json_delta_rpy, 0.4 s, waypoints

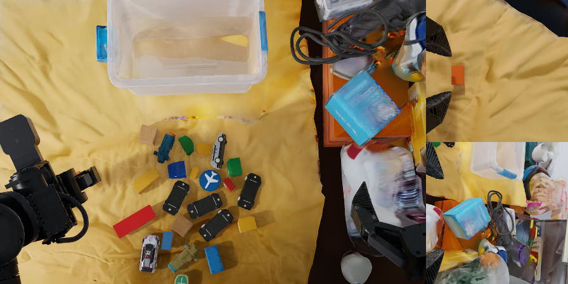R 272 -228 220, 81 11 -58, 14 -99 1, 95. L 279 287 44, 23 10 -97, 41 -91 0, 52. Camera 171 34 986, 19 0 -98, -2 -100 0

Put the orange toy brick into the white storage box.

{"left": {"position": {"x": 8.7, "y": 2.7, "z": -26.2}, "rotation": {"roll": 0.2, "pitch": -0.3, "yaw": 0.3}}}
